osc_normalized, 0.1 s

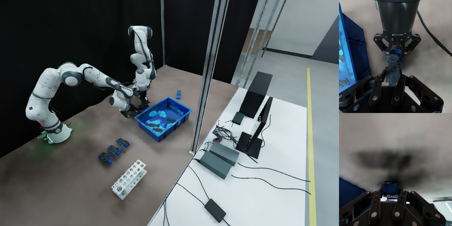R 319 103 22, 17 68 -72, -97 24 0, 50. L 344 147 100, -2 -1 -100, -97 24 1, 44. Camera 1220 -664 1020, -43 61 -67, 82 58 0

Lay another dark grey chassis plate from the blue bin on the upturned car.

[0.000, 0.000, 0.000, 0.000, 0.000, 0.000, 0.78, -0.005, -0.003, -0.046, 0.000, 0.000, 0.000, 0.90]
